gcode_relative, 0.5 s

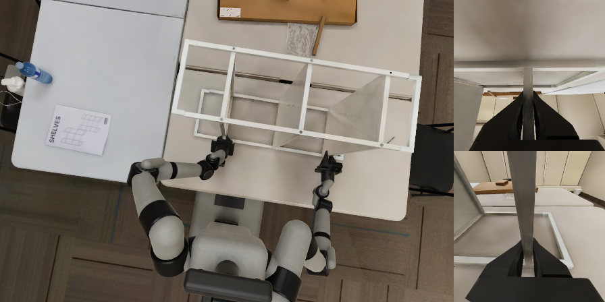R 393 -408 76, 97 1 -22, 1 -100 0, 15. L 397 79 65, 70 0 -71, 1 100 0, 15. Camera 227 38 1309, 8 2 -100, 15 -99 0

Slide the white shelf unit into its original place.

T1 G91 G1 X8.8 Y-15.8 Z0.6 A0.0 B0.1 C0.6 S0.0
T2 G91 G1 X5.6 Y-16.7 Z-0.2 A-0.3 B0.0 C0.6 S0.0
